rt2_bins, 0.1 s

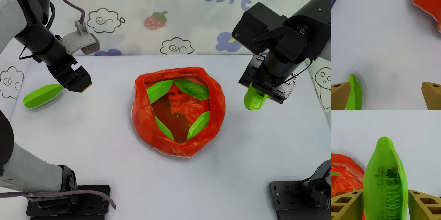R 229 -167 174, 20 -16 -97, -57 -82 2, 48. L 301 300 144, 12 -21 -97, -79 -61 3, 85. Camera -68 85 644, 46 -3 -89, -2 -100 3

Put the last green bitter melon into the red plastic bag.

0 127 138 128 128 128 128 155 130 139 127 129 129 127 26
